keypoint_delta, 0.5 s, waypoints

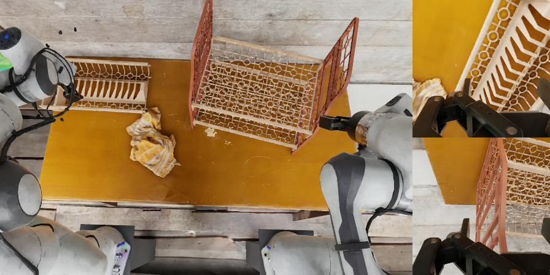R 355 732 289, 2 87 50, -100 0 4, 88. L -464 936 493, 6 99 12, -37 -9 93, 82. Camera 1131, -1 95 31, 100 1 0

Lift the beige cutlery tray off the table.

L495567597516511482432491458
